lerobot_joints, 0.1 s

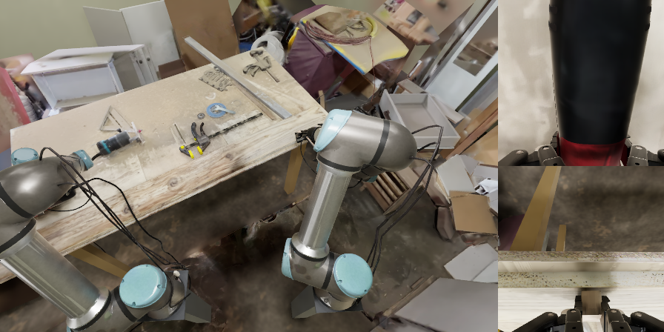R joints 68 -56 120 -190 -56 -37, 680 -273 40, 65 34 -67, -46 89 1, 22. L joints 126 -59 103 -139 -65 -78, 358 870 23, -19 38 -91, -90 -43 1, 62. Camera -143 -10 1034, 55 -1 -84, -4 -100 -2
{"right_j1.pos": 68.4, "right_j2.pos": -55.7, "right_j3.pos": 120.1, "right_j4.pos": -190.1, "right_j5.pos": -55.9, "right_j6.pos": -37.4, "right_grip.pos": 25, "left_j1.pos": 126.2, "left_j2.pos": -58.7, "left_j3.pos": 102.7, "left_j4.pos": -138.7, "left_j5.pos": -65.5, "left_j6.pos": -78.0, "left_grip.pos": 70}

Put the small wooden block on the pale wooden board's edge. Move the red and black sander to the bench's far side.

{"right_j1.pos": 68.4, "right_j2.pos": -55.7, "right_j3.pos": 120.1, "right_j4.pos": -190.1, "right_j5.pos": -55.9, "right_j6.pos": -37.4, "right_grip.pos": 51, "left_j1.pos": 126.2, "left_j2.pos": -58.7, "left_j3.pos": 102.8, "left_j4.pos": -138.7, "left_j5.pos": -65.4, "left_j6.pos": -78.0, "left_grip.pos": 100}
